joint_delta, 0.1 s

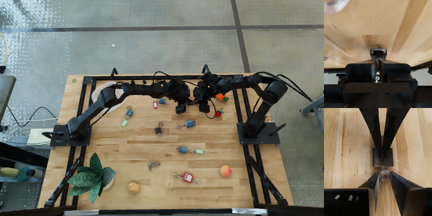R joints -47 99 41 -10 -21 -41, 200 -189 13, 2 50 -86, 100 -4 0, 16. L joints 30 145 106 -3 19 17, 198 -149 23, -2 -78 -63, 100 -4 1, 0. Camera -312 10 1037, 42 0 -91, -1 -100 -1

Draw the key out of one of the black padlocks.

R484487485498494484488 L500503501497499498500
